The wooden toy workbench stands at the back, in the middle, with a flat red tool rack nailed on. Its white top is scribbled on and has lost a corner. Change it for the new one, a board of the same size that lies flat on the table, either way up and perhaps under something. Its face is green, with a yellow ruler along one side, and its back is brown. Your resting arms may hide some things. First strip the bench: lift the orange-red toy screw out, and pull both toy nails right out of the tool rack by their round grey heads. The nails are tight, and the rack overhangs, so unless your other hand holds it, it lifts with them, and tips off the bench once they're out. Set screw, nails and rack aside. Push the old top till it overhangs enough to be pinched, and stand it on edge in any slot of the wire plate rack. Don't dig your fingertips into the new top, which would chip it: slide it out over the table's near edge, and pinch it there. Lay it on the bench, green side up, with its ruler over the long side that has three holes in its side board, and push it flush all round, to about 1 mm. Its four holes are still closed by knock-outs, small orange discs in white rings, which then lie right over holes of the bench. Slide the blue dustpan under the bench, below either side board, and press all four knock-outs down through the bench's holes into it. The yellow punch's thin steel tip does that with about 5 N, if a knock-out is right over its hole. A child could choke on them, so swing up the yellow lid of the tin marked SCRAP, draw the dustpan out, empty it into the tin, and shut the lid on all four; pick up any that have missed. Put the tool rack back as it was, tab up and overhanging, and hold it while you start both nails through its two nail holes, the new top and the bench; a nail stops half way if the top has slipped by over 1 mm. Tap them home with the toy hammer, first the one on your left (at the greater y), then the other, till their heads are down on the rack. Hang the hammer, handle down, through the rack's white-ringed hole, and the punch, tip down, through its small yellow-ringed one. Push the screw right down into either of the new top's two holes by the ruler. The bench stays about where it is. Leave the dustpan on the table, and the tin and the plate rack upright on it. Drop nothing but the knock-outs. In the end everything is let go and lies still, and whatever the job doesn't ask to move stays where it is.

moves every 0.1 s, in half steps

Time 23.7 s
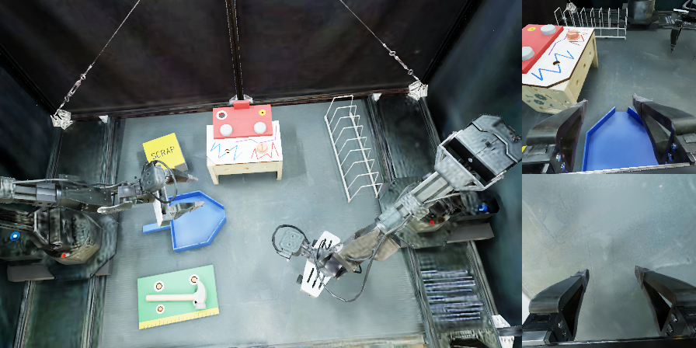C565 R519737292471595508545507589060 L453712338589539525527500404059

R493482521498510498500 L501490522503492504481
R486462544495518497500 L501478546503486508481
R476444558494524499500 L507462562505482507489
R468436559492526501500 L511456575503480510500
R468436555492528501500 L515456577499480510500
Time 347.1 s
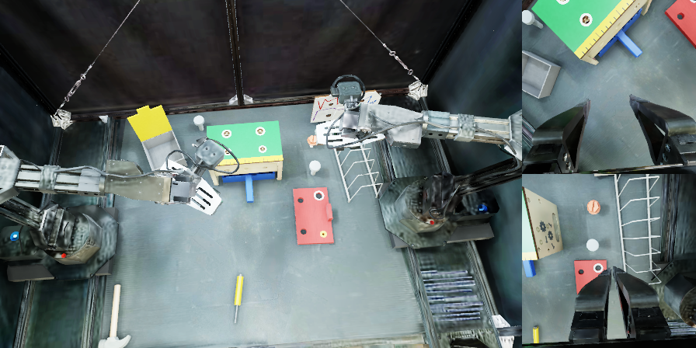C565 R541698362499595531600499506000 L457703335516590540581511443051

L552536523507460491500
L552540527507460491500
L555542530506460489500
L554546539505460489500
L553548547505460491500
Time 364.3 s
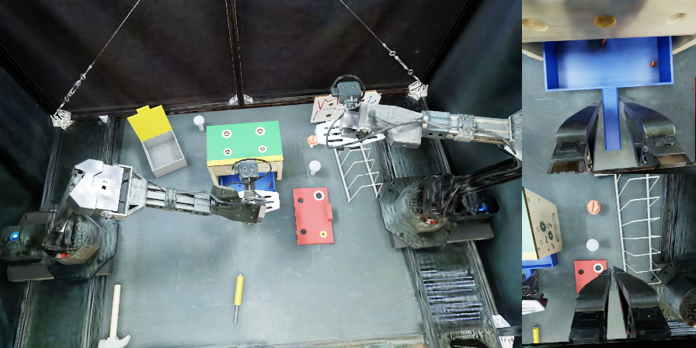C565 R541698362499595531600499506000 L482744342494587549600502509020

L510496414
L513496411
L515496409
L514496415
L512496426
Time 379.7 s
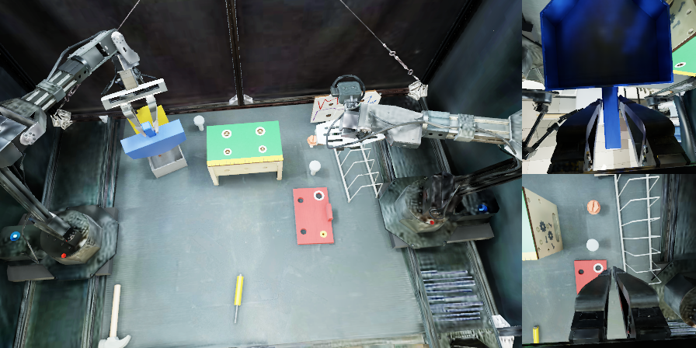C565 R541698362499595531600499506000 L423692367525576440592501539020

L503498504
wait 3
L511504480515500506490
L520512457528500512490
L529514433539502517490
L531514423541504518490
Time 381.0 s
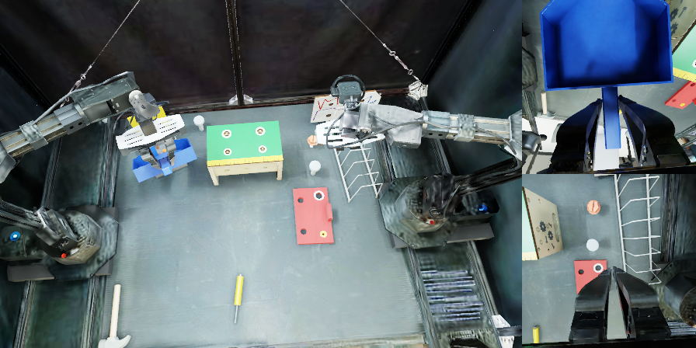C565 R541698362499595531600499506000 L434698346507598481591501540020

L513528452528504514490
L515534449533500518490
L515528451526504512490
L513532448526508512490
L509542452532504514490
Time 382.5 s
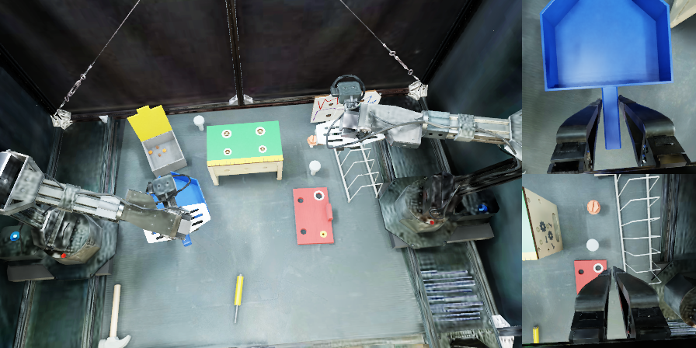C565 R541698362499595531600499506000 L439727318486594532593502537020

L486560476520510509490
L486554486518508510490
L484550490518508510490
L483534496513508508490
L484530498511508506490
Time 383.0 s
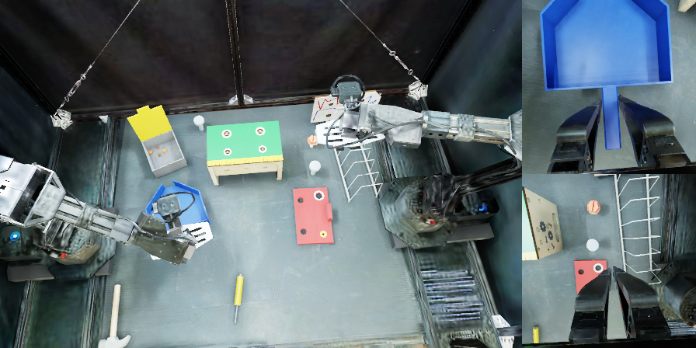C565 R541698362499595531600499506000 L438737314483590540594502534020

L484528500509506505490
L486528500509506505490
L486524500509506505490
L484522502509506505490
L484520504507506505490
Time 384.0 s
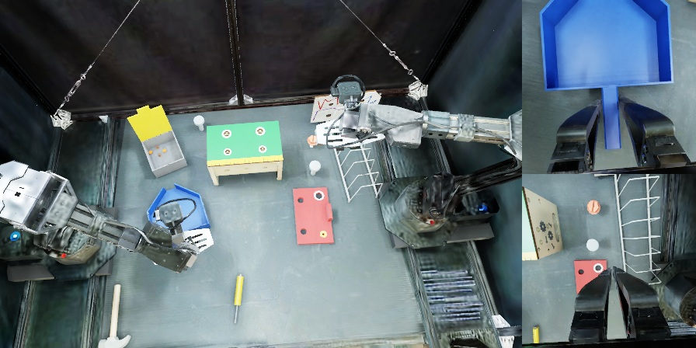C565 R541698362499595531600499506000 L438743313483588544594502534020

L488506504505504503490
L488506504505504503490
L488506504505504503490
L488506504505504503490
L488506504505506503490
L488506504505504503490
L488506504505504503490
L486506504505506505490
L486504502503504504490
L488504502503504504490
L486504502503504504490
L488504504505504503490
L486504502503504504490
L488504502503504504490
L486504502503504504490
L486504502503504504490
L488504504505504503490
L488504504505504503490
L486504502503504504490
L486504502503504504490
L486504502503504504490
L486504502503504504490
R500516486506500501540 L486504502503504504519
R498532470512500502540 L488504504505504503519
R498542456518496501529 L486506504505504503514
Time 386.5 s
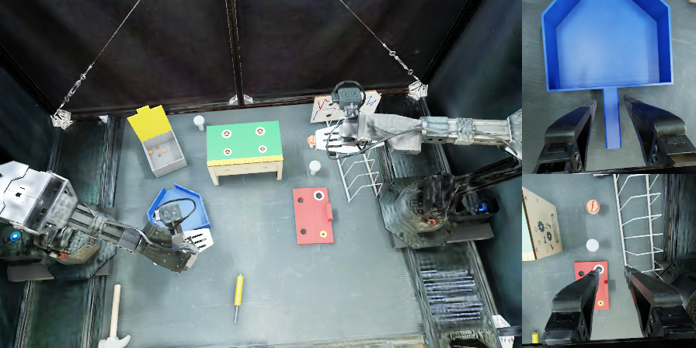C565 R541700360499594535600500504030 L437743313483588544594502534036

R497544454520496501510 L490504503503504504500
R500546458522496499500 L496478488
R500546460522498499500 L501452476
R502546457522498499500 L504434483502498498500
R502546457522496499500 L502430498499492494500
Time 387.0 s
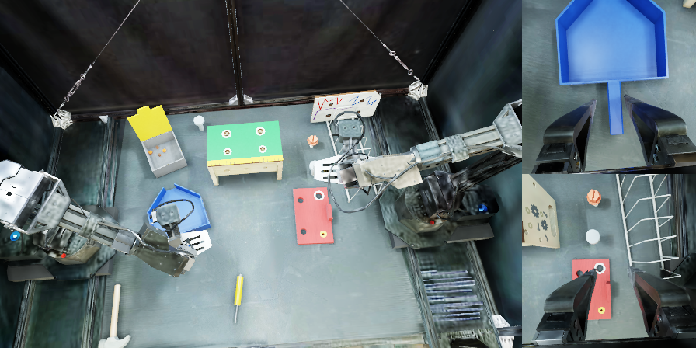C565 R540710350498586550600500504040 L437736311481588544594503534037

R503542461522496499500 L494432527499482492500
R501538467520496499500 L489434548499474490500
R503532475518498497500 L488444554499474490500
R505532475518498497500 L484446557499470490500
R504534471518500499500 L482446559496468488500
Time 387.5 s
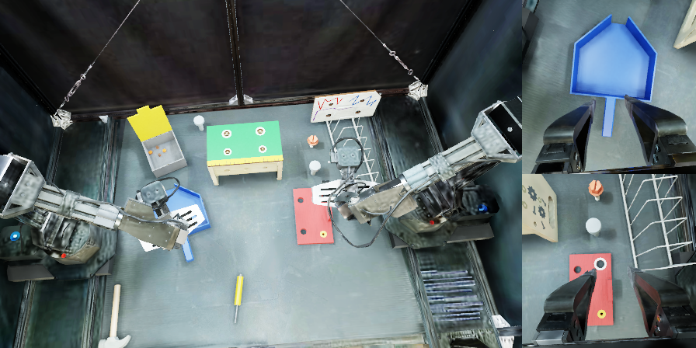C565 R539718343497579562600501504040 L434724320479590538586498551037

R505530475516498498500 L483456553497472490500
R504530473518498497500 L484458557499470490500
R506534473520500499500 L482454559498468488500
R507528477516498500500 L485460551499474490500
R504528473516498500500 L486460555499470490500
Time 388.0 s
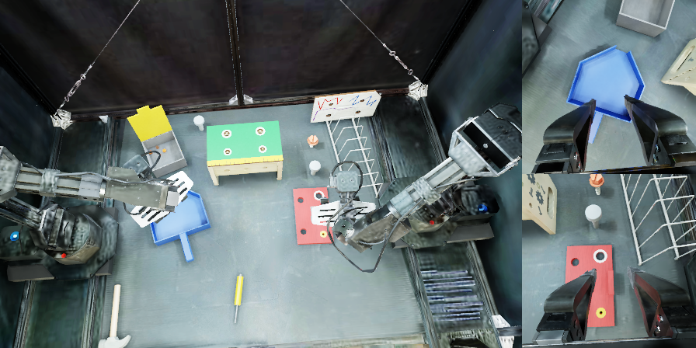C565 R539725337497571570600500505040 L430715331478593531572494569037

R504532471518500499500 L484460559496468488500
R503522475514500500500 L487468550499474490500
R498522470514498500500 L486468555499472490500
R497528464514500502500 L484464559498468488500
R498522472512498502500 L487472548499474492500
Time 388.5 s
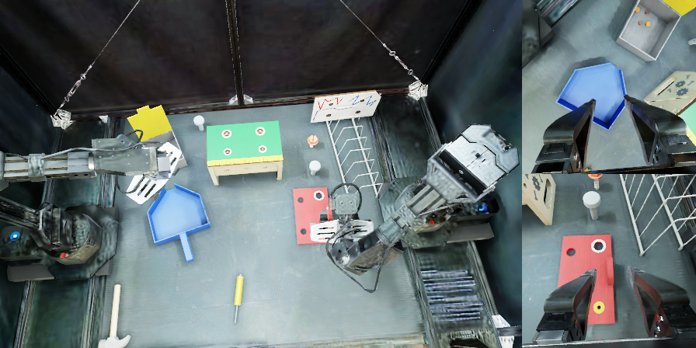C565 R539732331497563578600499504040 L427708342479595523553492584037

R500508484506498501500 L485472553499470490500
R499498496 L484466561496466488500
R500494498 L487474550499474490500
R500494498 L484474555499472490500
R500496498 L486472559496468488500
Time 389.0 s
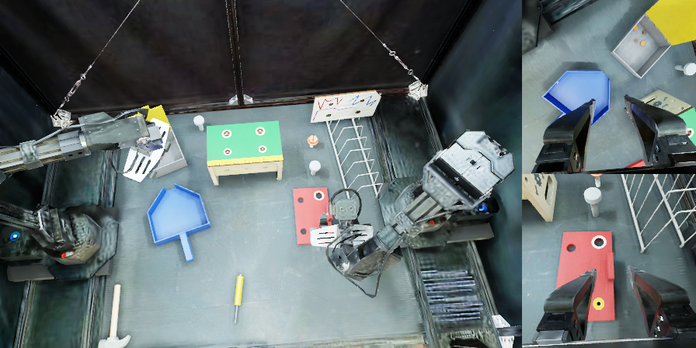C565 R539733330497562579600499505040 L424703352482597515533491594037

R500496500 L478468574496460486500
R500496498 L475470578496456486500
R500496498 L477476578496458488500
R500494498 L479478578496458486500
R500494500 L477482578496456486500
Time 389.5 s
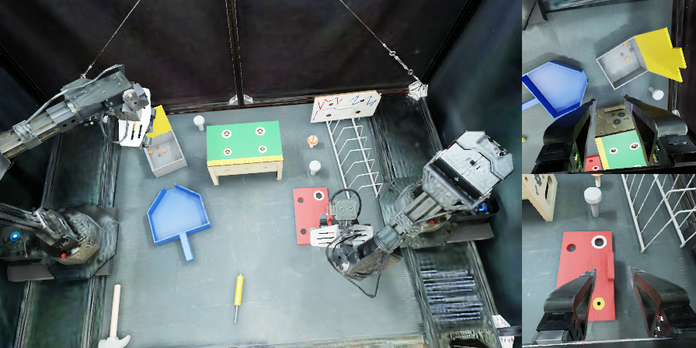C565 R539733329497562579600499505040 L419697368489599507501493600037

R500494498 L477484580496456486500
R500494498 L478490574494458489500
R500494500 L481494565497464490500
R502496500 L486496555497472492500
R502496500 L493498535499484496500
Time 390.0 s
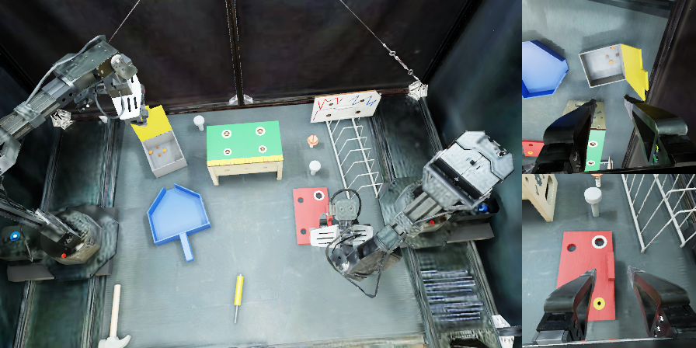C565 R539733329497562579600499505040 L415695382496600501474498597037

R502496500 L492500529499486496500
R502496500 L494500527499486496500
R502496500 L490502530499484496500
R502496500 L494502527499488496500
L494500525500490498500
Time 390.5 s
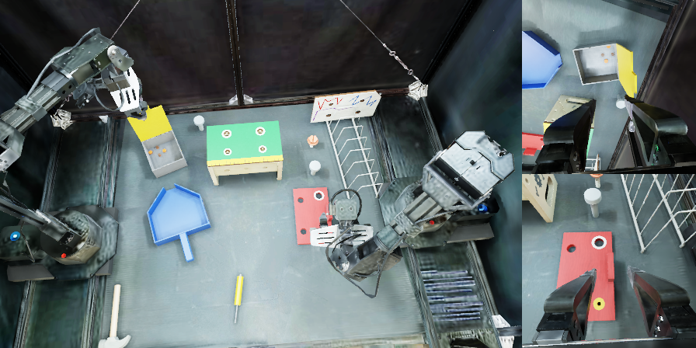C565 R539732329497561579600499505040 L414695386499600499466500594037

L495502523500490498500
L495500521500490498500
L495500519500490498500
L495500519500492498500
L496500513500494500500
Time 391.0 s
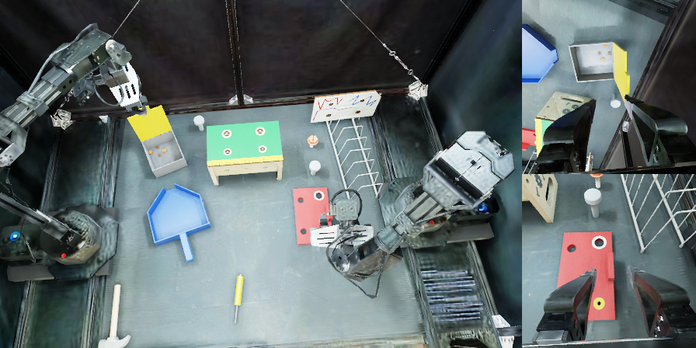C565 R539732329497561579600499505040 L413695390501600498461502592037

L497500508
L499500506
L499500506
L499500506
L499500506
L499500506
L499500506
L499500506
L499500506
L499498506
L499500506
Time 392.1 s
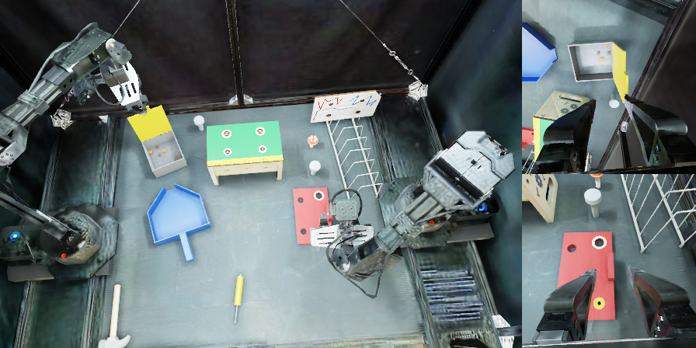C565 R539732329496561579600500505040 L413695390501600498460502592037

L497500505
L497500505
L499500504
L497500505
L497500505
hold
hold
L499500504
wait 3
R499514506 L498500502502500500463
R498528512 L498500502502500500463
R499536518 L488502518500500500477
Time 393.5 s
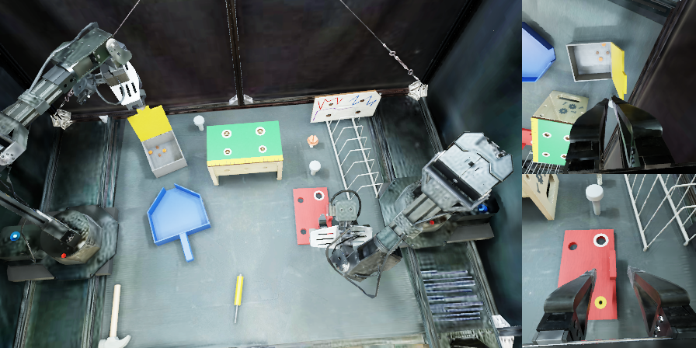C565 R539734329495562578600501506040 L413695391500600499460501592002

R501538522 L479504535
R503532522 L471506549
R505528521 L469506551
R505526521 L476516542500498500500
R505524521 L482530533
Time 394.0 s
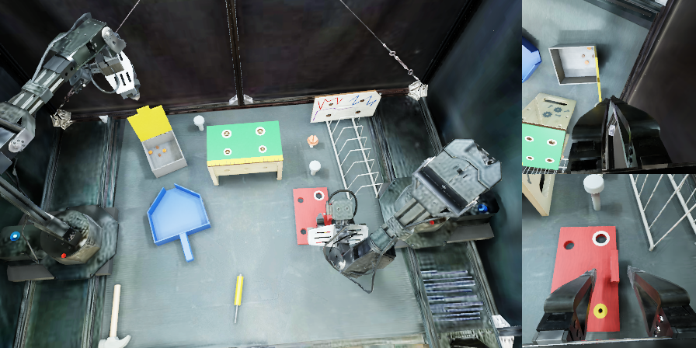C565 R538740332495562578600501506040 L408698400500600498458502591000

R505516518 L491544520
R506510513 L497554508
R508506511 L497564496
R506506511 L497566494
R508506511 L506540473
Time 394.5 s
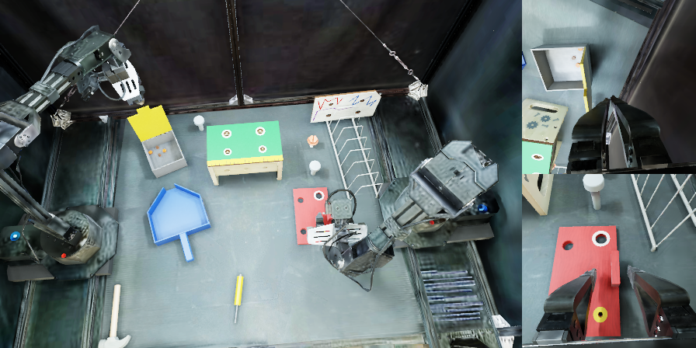C565 R538741333495562578600501506040 L407708403501600499457501591000

R508506511 L516514453
R505504509 L526498440
R505504509 L533490435
R505504509 L533498433
R505504509 L531504433
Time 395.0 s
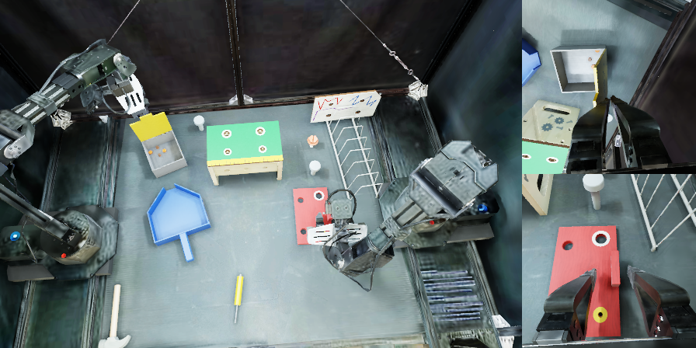C565 R538741333495562578600501506040 L411709394500600499457501590000

R505504509 L529514433
R505504509 L529522435
R505502505 L526532440
L524536442
L521542447
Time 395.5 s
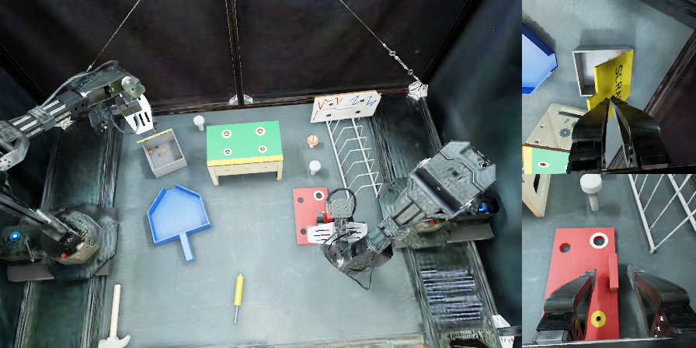C565 R538742334496561579600500505040 L416715382500600499457501590000

L519548451
L516554455
L513554462
L508540471
L505540477
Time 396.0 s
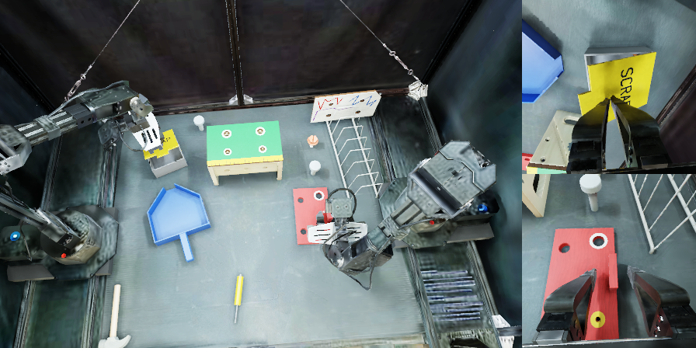C565 R539742334496561579600500505040 L419723376501600500457500590000

L503542479
L503542479
L501532480
L499528482
L497526482
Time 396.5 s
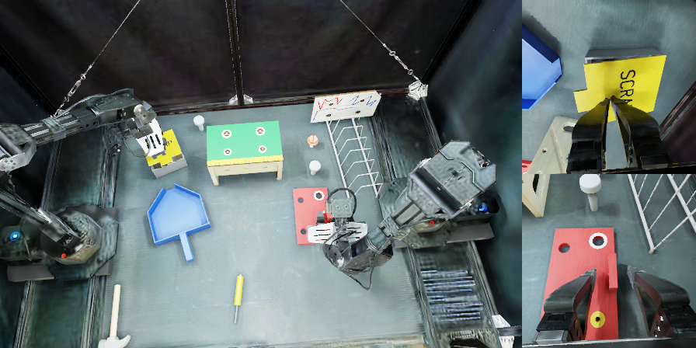C565 R539742334496561579600500505040 L420729376501600500457500590000

L498526484
L498524484
L498524484
L498524484
L498524484
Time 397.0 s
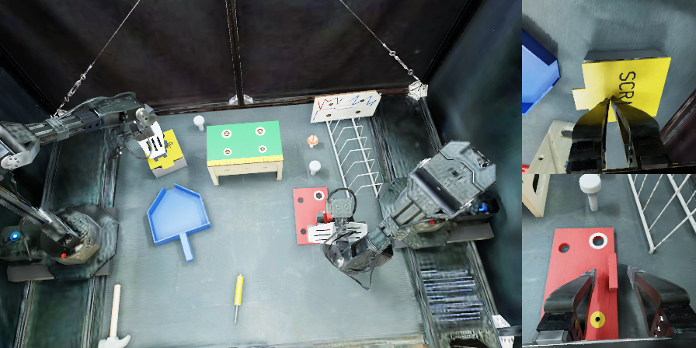C565 R539742334496561579600500505040 L420732376501600500457500590000

L498518484
L497514482
L498512484
L498510484
L498510484
L498510484
L498510484
L498510484
L498510484
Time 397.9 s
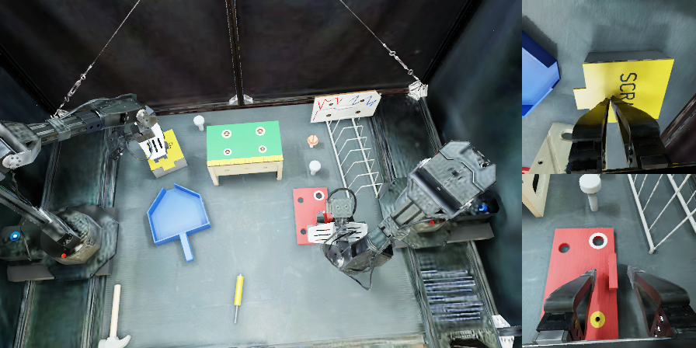C565 R539742334496561579600500505040 L420733375501600500457500590000

L498508486
L498508488
L498506488
L499506490
L499506490
L499506490
L499506490
L499506490
L499506490
L499506490
L499504492
L501502496
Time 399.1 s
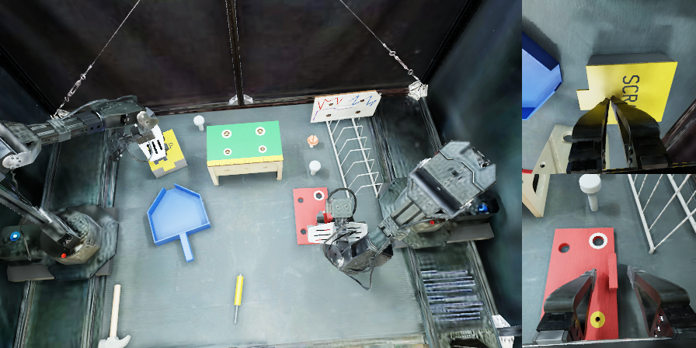C565 R539742334496561579600500505040 L420733374500600499458501591000

L499502496
L499502496
L499502496
L499502496
R500500502500502500460 L499504496
R500500500500500500460 L499506496
R500500500500500500475 L501506496
R498500500500500500492 L501508496
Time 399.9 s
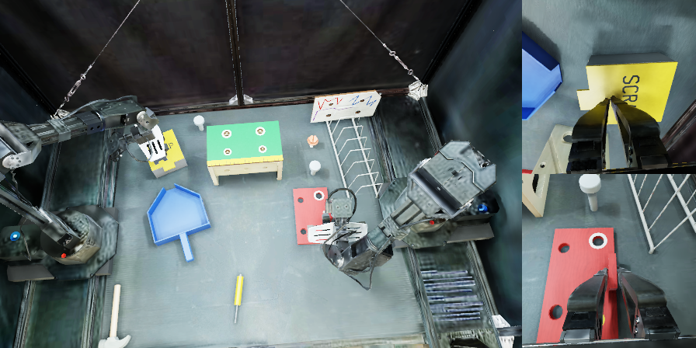C565 R539742334496561579600500505010 L420733374500600499458501591000

R500500500500500500492 L501508496
R498500500500500500492 L499508496
L499506496
L499506496
L499508496
L499508496
L499508496
L500506498
L499508496
L499508496
L499508496
L502506498
L499508496
R500476500 L502480500500502498540
R500454500 L505452503501502496540
R502428500498498502492 L515434520506504487540
R504414497499494504492 L528426540511504478525
R505410503499488504492 L532444552511502476511
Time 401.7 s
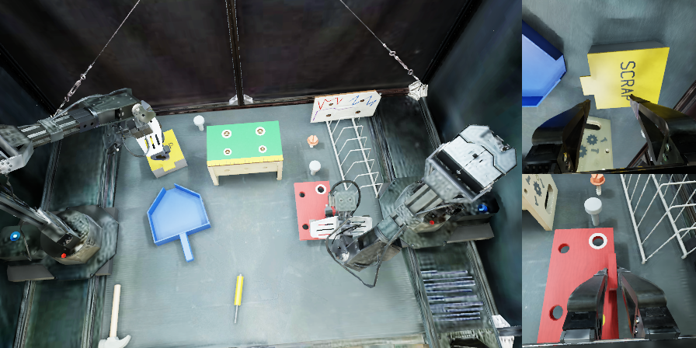C565 R539730335495561579600499507010 L422726376506600500462502592052

R505412507498480502492 L528464557509500478500
R506414511498476502492 L531474558511500480500
R503440508500480502492 L522482543508500487500
R494444515500478502492 L523486545508500487500
R487438524500472500492 L526488551508500487500
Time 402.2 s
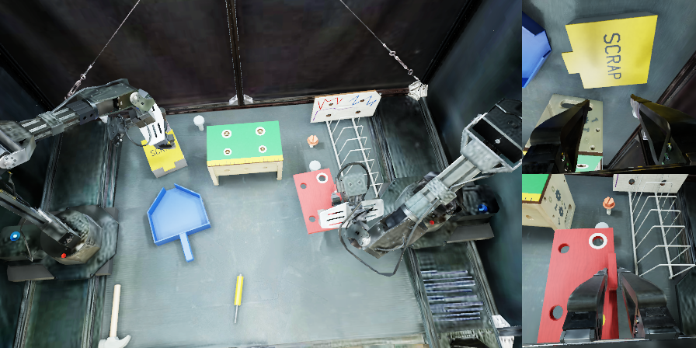C565 R539715338483562577597499522010 L427723383517598504464502593054

R482426533500470502492 L528490557508500485500
R488448526501482504492 L521488546506500487500
R480454531501480504492 L521488547506500487500
R471452538500474502492 L526488555508500487500
R466444547500472502492 L529488559508500485500
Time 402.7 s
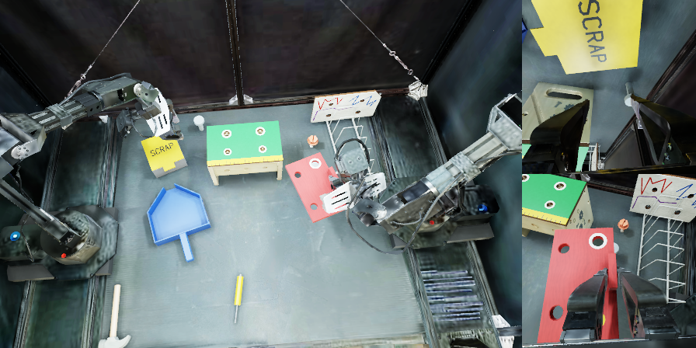C565 R535703346470563572592498540010 L433724391525597507466502594054

R461448552501472504492 L529486561508498485500
R455450553501470504492 L529486562508498485500
R451452552499468504492 L529486562510500484500
R447454552499468506492 L527494559510500484500
R441452553497468508492 L524500557508498485500
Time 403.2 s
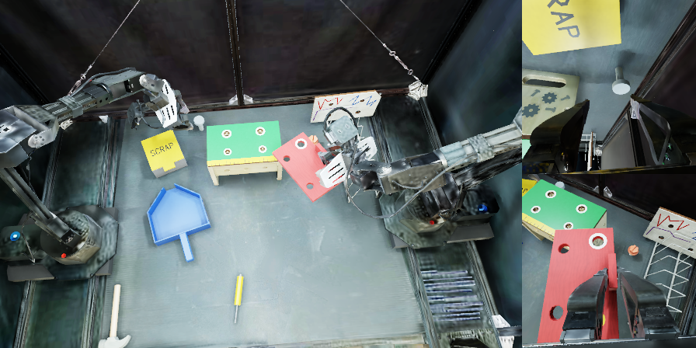C565 R527695358455563563580496560010 L439725400534594509468502595054

R439452553497468508492 L524504557508498487500
R435454554497468508492 L516496542507498491500
R433456552497470508492 L506488529505498493500
R443462539497476510492 L503482522505498495500
R441466539497478510492 L499482520505498495500
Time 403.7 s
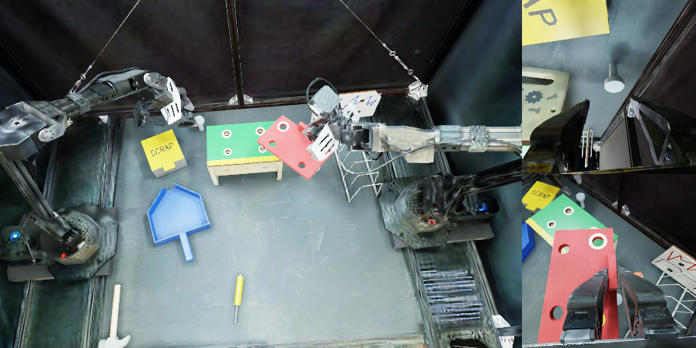C565 R517690370443565551565497576010 L442727404537592510468503595054

R435464542497472508492 L499484520506498497500
R434466550497474508492 L499484518506498497500
R435464552496476513492 L499482518506496497500
R432466546496476513492 L501482518503496495500
R432468546494476513492 L501482518503498495500
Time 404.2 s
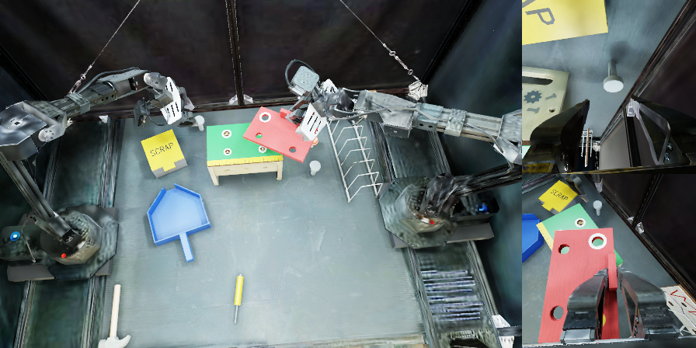C565 R507689379435566538547496588010 L442727404537592510468502595054

R430468548494478513492 L498482516
R431468552496478513492 L499484518506498497500
R427472553496474513492 L499484518506498497500
R425478555496472513492 L498484516
R434478548496476513492 L498484516
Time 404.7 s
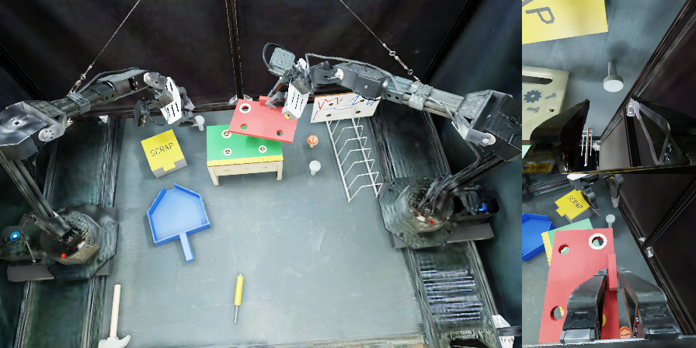C565 R493689391427566518523499597010 L442727405538592510468502595054

R434484546498476512492 L498484516
R428490545497472510492 L498484516
R435492540497474510492 L498484516
R444498530499476510492 L498484516
R451498521501480510492 L500484514
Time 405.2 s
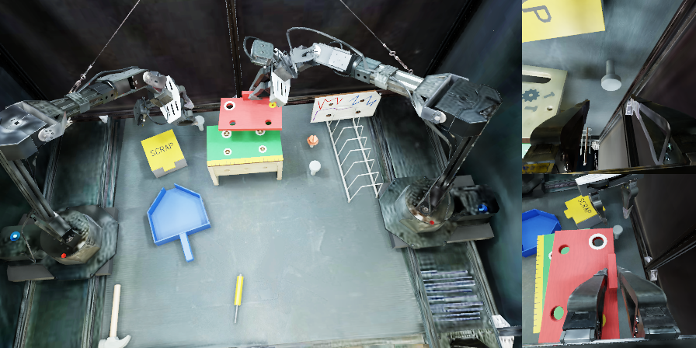C565 R482695399424565500502502600010 L442726406538592511468502595054

R456498514501482508492 L499490510
R461492512501486510492 L501490506
R469486510501490510492 L501490504
R479484509501496510492 L501490504
R485482506501500510492 L501492504
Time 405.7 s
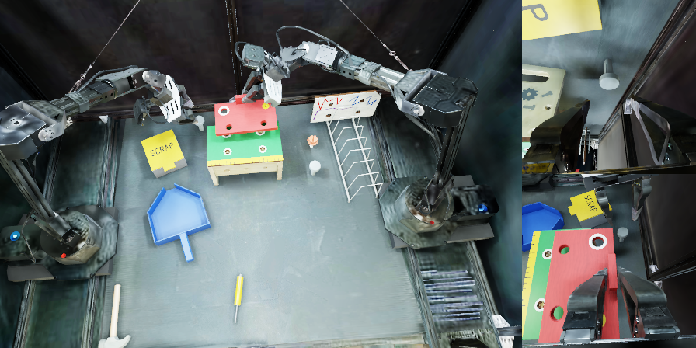C565 R478700400425565492492503600010 L441726406538592512467501595054

R487482506503502508492 L501492504
R488484504503502508492 L501492504
R488486502501502508492 L501492504
R490490499501502508492 L501494504
R492492499501502506492 L500494502
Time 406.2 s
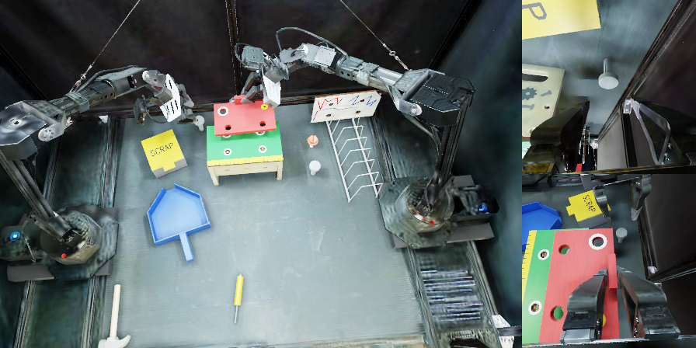C565 R477702401424564492492502600010 L442726406538592512467501595054

R492488499501502506492 L500494502
R492482499501502506492 L500496500
R492480499501502506492 L500496500
R492480499501502506492 L500496500
R492480499501502506492 L500496500
R492480499501502506492 L500496500
R492478499501502506492
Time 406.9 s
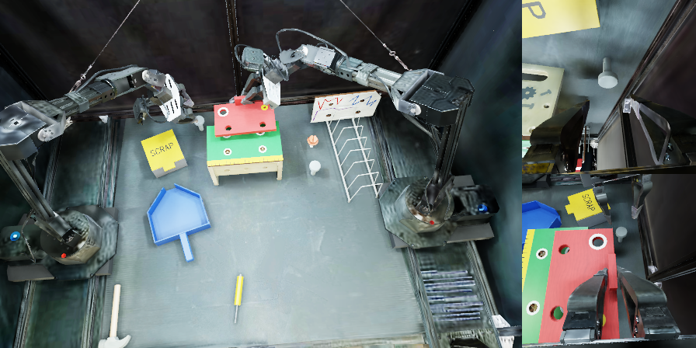C565 R477702401424564492492502600010 L442725407538591512467501595054

R492478499501502506492
R492478499501502506492
R492478499501500506492
R492478499501500506492
R494480499501502506492
R492478499501502506492
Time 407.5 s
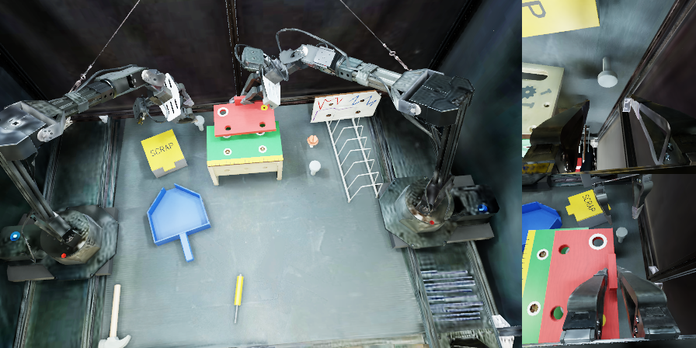C565 R477702401424564492492502600010 L442725407539591513467501595054

R494480499501502506492
R494480499
R494482499
R496482499
R496482499
R496482499
R494480499
R494482499
R494480499
R494480499
R496480499
R496484499
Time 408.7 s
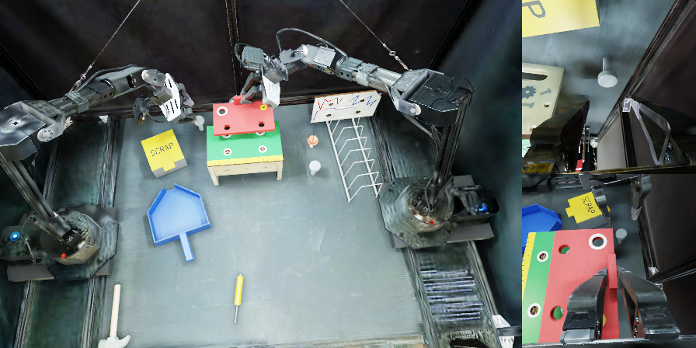C565 R476702401423563492493503600010 L442725407539591513467501595054

R496484499
R498484498
R498488498
R500492498
R500492498
R500492498
R500490498
